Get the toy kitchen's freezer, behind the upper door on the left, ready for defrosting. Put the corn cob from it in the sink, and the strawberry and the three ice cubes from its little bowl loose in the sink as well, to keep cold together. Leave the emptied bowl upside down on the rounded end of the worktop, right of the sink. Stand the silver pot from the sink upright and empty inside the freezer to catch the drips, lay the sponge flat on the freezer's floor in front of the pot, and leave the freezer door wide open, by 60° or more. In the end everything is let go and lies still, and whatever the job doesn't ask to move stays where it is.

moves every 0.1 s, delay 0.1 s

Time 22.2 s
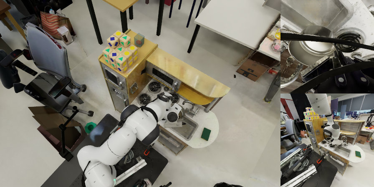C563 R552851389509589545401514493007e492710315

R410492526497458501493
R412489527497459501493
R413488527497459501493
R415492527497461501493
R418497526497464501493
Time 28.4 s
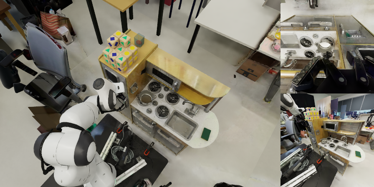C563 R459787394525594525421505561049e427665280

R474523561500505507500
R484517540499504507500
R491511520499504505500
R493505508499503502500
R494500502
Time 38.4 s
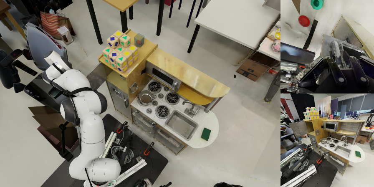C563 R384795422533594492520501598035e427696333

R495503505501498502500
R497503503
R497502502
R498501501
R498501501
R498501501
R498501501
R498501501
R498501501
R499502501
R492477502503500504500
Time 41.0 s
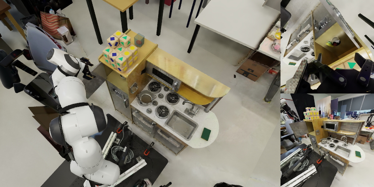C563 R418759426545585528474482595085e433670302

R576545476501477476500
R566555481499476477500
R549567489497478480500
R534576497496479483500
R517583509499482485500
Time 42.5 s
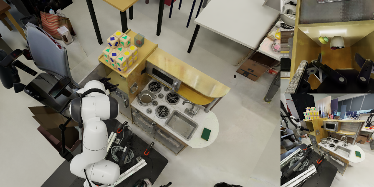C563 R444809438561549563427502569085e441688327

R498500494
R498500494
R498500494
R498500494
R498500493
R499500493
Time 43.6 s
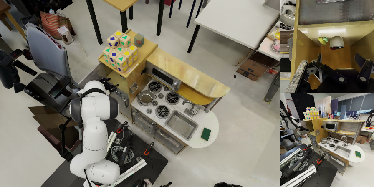C563 R444809437560549564427500568085e441688327

R500497496
R500497496
R500497496
R500497496
R500497497
R500497498
R500498499
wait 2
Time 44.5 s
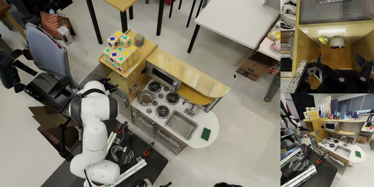C563 R443809437560548564427500568085e441688326

hold
hold
hold
hold
hold
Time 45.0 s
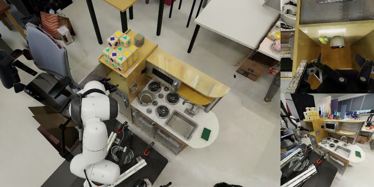C563 R444809437560549564427500568085e441688327

hold
R506511513507499494500
R513522526514497487500
R520534536520497482500
R520547543523497480500
R511542537517499485500
R503532528510500491500e494552533
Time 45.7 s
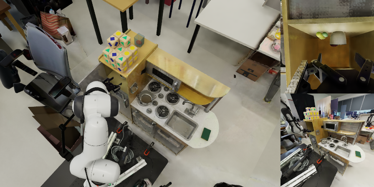C563 R450813444562526574423500564085e441696334

R498517519505501495500e496532519
R498504515504501497500
R498498511503501497500
R498499508502501497500
R498501506502501497500
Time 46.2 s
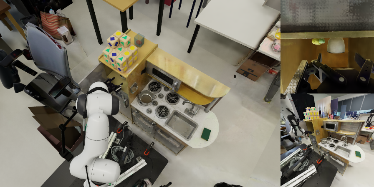C563 R451819448562520576423500563085e440706340

R499502505502501497500
R499502505502501497500
R499503505502501498500
R499503505501502498500
R499503505501502498500
R499503504501502498500
R499503504501502498500
R500504504501502498500
R500504504501502497500
R500504504501502497500
R500504504501502497500
R500504504501502497500
R500504504501502497500
R499504504
R499505503
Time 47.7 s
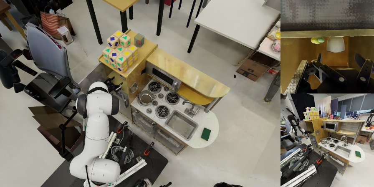C563 R451818449563518576423499564085e440707340

R499504502
R501502501
hold
hold
hold
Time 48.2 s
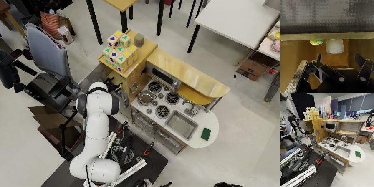C563 R450819449563517576423499564085e440709341

R506501506
R511503511
R514504516
R516507519
R515509521e518515505
R515510522e521516505
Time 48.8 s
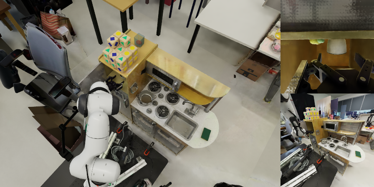C563 R454819453565515575425501566085e440711342

R516511523498498502500
R517511523498498502500
R516510523498498502500
R514509523498498502500
R508508518498498502500e515513503
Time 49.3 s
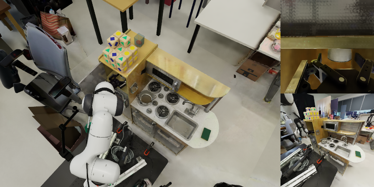C563 R461821460565515574425501566085e445715344

R504507513499498502500e513509501
R501506508498498502500
R499505505498498502500
R498504504498498502500
R498503504499498502500
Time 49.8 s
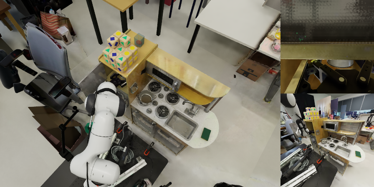C563 R462822462565516574425501566085e447718344

R499503504499498502500
R500503504499498502500
R500503503499498502500
R500503503499498502500
R500503503499498502500
R500503503499498502500
R499503503499498502500
R500503503498498502500
R500502502
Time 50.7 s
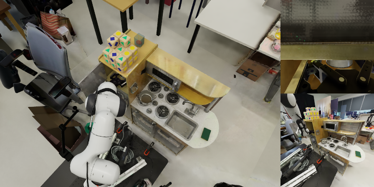C563 R462822463565516575424500565085e448718344

R499502502
R498501502
R498501502
R498501501
hold
hold
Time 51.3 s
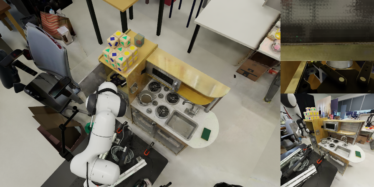C563 R462822463564517575424500565085e448718344

hold
R500500501500499500460
R500500501500499500460
R500500500500500500460
R500500500500500500460
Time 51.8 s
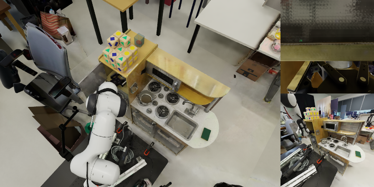C563 R462822463564517575424500564069e449718344

R500501500500500500460
R500501500500500500460
R500501500500500500460
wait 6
R489479490500500502490
R477458481500500504490
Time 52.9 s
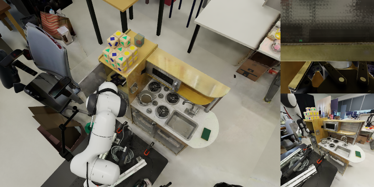C563 R462822464563517575423500564066e448717344

R473453457497504507490
R476452432494509508490
R483462411491514507490
R491473398489517506490
R504481393489520504490
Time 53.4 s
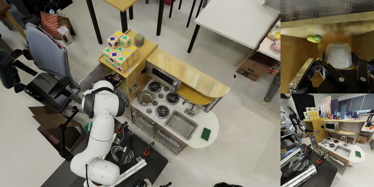C563 R451814451567530568430495571066e447705338

R514485392489522504490
R532487397490526503490e502458466
R545487403492529503490e506463467
R559487411494531503490
R566489416495532503490
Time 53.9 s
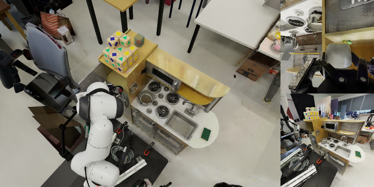C563 R456815418579546540454502589066e448692330

R569490420496532502490
R569491422496531501490
R570494428497529501490
R572496432497527500490
R576501441498523499490
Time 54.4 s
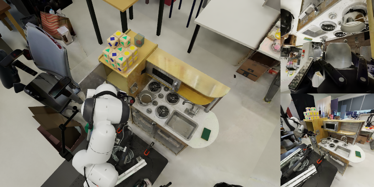C563 R480817395585553505489508599066e455688323

R577505447498520499490
R578511457499516499490e516500493
R577515465499512498490e517506497
R577518476499508497490
R578521484499506496490
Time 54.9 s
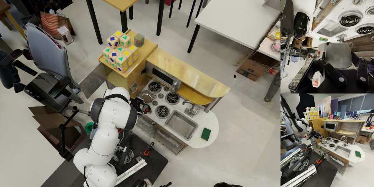C563 R510822380584552486510511599066e464690321

R579525489499505497490
R580527490499505497490
R581528491499504497490
R581528492499504497490
R581528493499504497490
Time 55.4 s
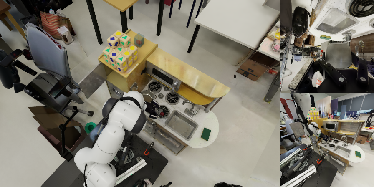C563 R540831375585549482515511598066e475699322

R580529493499504497490
R579532491498503499490
R578535488498502500490
R575540483497501502490
R573543479497501503490e528549497
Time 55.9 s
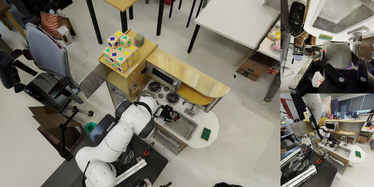C563 R569843370585548479518512598066e487713322

R570546476496500505490e527551494
R568547475496499506490
R548532485497499504490
R530518494
R514505502
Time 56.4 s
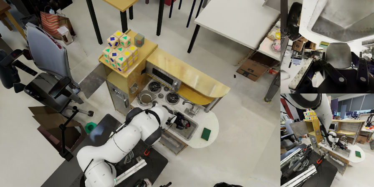C563 R591859360581554476516518597066e497728318

R505497507
R502494506
R502493504
R502494502
R502494501
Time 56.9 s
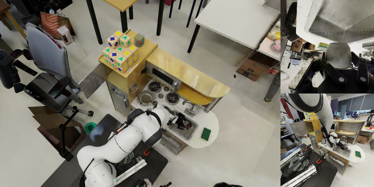C563 R593861360581554477516518597066e498732318

R502494501
R502494501
R501495501
R501496500
R500497499
R500497498
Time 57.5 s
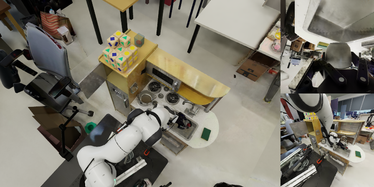C563 R594860361581554477515518597066e498732318

R500497497
R500497497
R500497497
R500497497
R500497497
R500497497
R500498497
R499498498
R499498498
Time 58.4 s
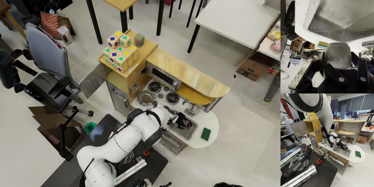C563 R594860361581553477515518597066e498732318

R499498499
R499498499
R501511500490491508490
R504524501480482517490
R505536502472474524490
R508544502469470528490
R508546502468467527490
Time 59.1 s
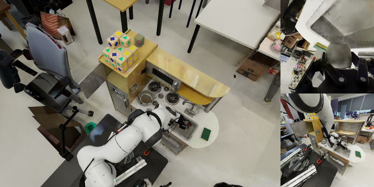C563 R594864362576561479494539592066e499734317

R506545504468465526490
R503540506467462523490
R501535507467460521490
R501527506467459518490
R502522505468459516490
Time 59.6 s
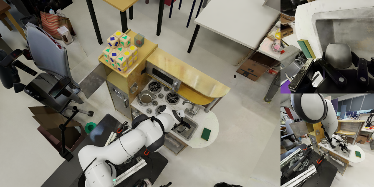C563 R595876361565574480443564552066e503742313

R503517503468459514490
R504514501469459513490
R505511499468459512490
R505510498468459512490
R505508497467459510490
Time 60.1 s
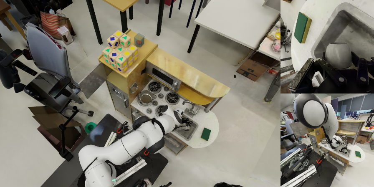C563 R595879362563575480422561484066e504746312

R505507496467459509490e499508501
R506505495466460507490
R506502494464460505490
R505499496463461503490
R505496497462461501490
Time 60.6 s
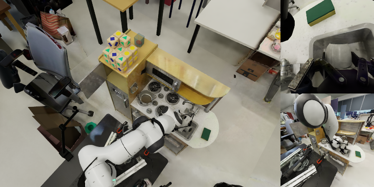C563 R597880359565573479442531425066e503747313

R504497497473473499490
R502499496484485499490
R500501496492493499490
R500502495496497499490
R500502495
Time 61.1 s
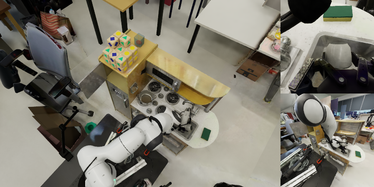C563 R599878360570568480466507406066e501747316

R499502495
R499503495
R499503495
R498503495
R498503496
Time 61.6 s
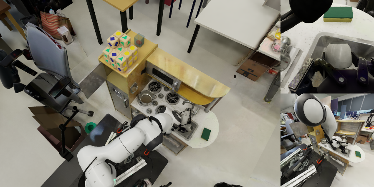C563 R599878359571568480467506406066e501747316

R498503496
R498503496
R498503496
R498503496
R498503496
R497503497
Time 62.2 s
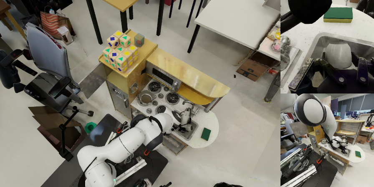C563 R599878359571567479468505406066e501747316

R498502498
R498501500
R499501500
hold
R498476500497501492490
R496451500492501485490
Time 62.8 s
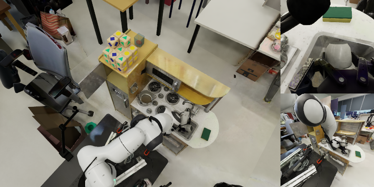C563 R599878358572566479468504405066e500746316

R499436490488501478490
R501428479487500474490
R510449457489500476490
R517475438492501480490
R524499425495501485490
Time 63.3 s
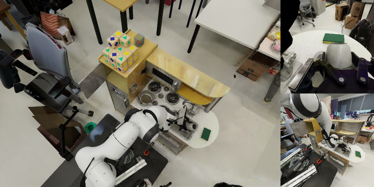C563 R602861353587539471469498405066e495740323

R527514421497500488490
R524524436500498494490
R519530452503496499490
R511529474504497502490
R507527489504498503490
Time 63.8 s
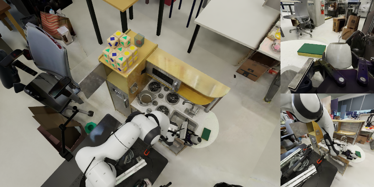C563 R610865327592526471471497404066e497744321

R505519500504499502490e501516498
R504513505503499502490e499512500
R504510505503499502490
R504508504503499502490
R503507503503500502490
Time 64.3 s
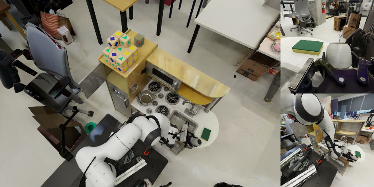C563 R611869325592527473472498404066e498747320

R503507502503500502490
R502507502503500502490
R502508502503500502490
R502508502503500502519
R502507502503500502519
R502507502502500502519
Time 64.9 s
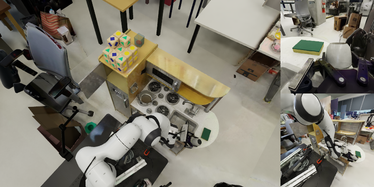C563 R611868326592528473472498404069e498747320

R502507502502500502512
R502507501
R502507501
R502508501
R502508501502500502500
R502508502503500502500
R502508502503500502500
R502508502503500502500
R502508502502500502500
R502508501
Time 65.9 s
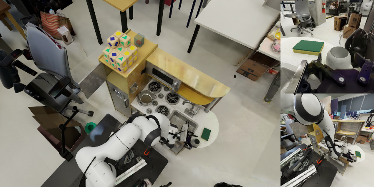C563 R611868326592528473472498404085e498747320

R502507501
R491483503
R480459507
R462443513508503503500
R447432517514505506500
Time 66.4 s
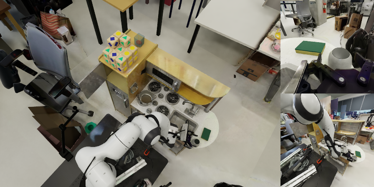C563 R610865328593528474474499404085e496743321

R431435520524509511500
R420443520531512515500
R413450520535514517500
R411453520537514517500
R411456520537515516500
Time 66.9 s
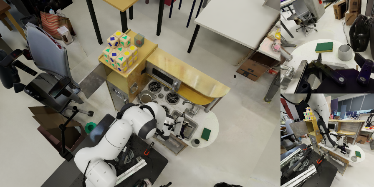C563 R591847341587544479464527410085e488716322

R411458520537515514500
R412461519535516512500
R412463519534516510500
R413466519532516508480
R413468519531517506480
